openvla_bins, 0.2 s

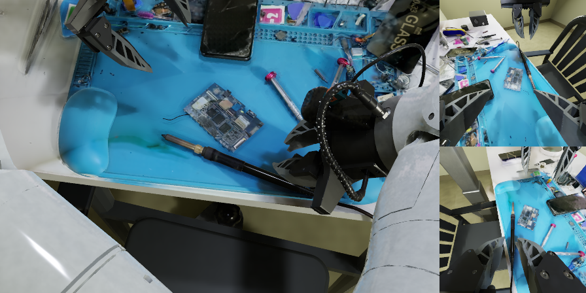R 80 11 665, -57 10 82, 39 -84 38, 26. L -70 -131 723, 60 64 48, -55 77 -34, 77. Camera 711, 0 -41 -91

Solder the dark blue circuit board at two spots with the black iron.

128 128 128 128 128 128 90 128 128 128 128 128 128 255
